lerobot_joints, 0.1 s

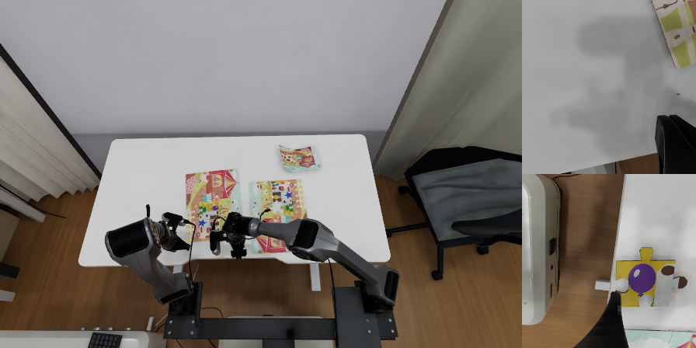R joints 67 144 -110 -2 59 -28, 186 141 38, 0 1 -100, 99 11 0, 70. L joints 22 94 -19 -2 12 39, 178 375 55, 9 4 -100, -26 -96 -6, 0. Camera -142 33 1144, 50 2 -87, -1 -100 -2
{"right_j1.pos": 67.2, "right_j2.pos": 143.6, "right_j3.pos": -109.8, "right_j4.pos": -2.2, "right_j5.pos": 59.2, "right_j6.pos": -28.2, "right_grip.pos": 70, "left_j1.pos": 21.9, "left_j2.pos": 93.7, "left_j3.pos": -19.4, "left_j4.pos": -2.1, "left_j5.pos": 11.9, "left_j6.pos": 39.4, "left_grip.pos": 0}

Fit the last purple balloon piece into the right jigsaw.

{"right_j1.pos": 67.8, "right_j2.pos": 145.2, "right_j3.pos": -111.1, "right_j4.pos": -2.3, "right_j5.pos": 58.9, "right_j6.pos": -27.5, "right_grip.pos": 70, "left_j1.pos": 22.5, "left_j2.pos": 94.6, "left_j3.pos": -20.0, "left_j4.pos": -0.1, "left_j5.pos": 12.5, "left_j6.pos": 36.7, "left_grip.pos": 0}
